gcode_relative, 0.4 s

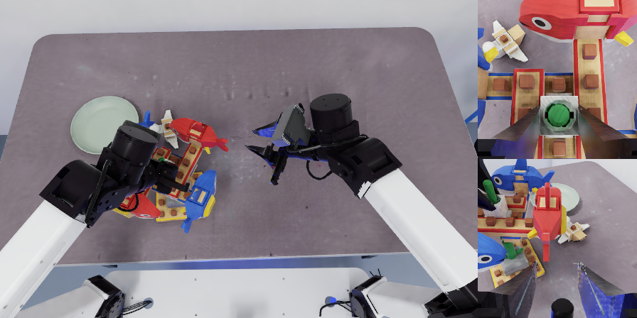R 309 -33 271, 34 80 -50, 92 -38 1, 35. L 267 157 226, 50 -22 -84, -39 -92 0, 31. Camera 2 5 866, 41 -1 -91, 0 -100 1

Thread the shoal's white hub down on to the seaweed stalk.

T1 G91 G1 X-6.5 Y15.5 Z-2.0 A-0.1 B-0.1 C0.8 S33.5
T2 G91 G1 X0.0 Y0.0 Z0.0 A0.0 B0.0 C0.0 S0.0
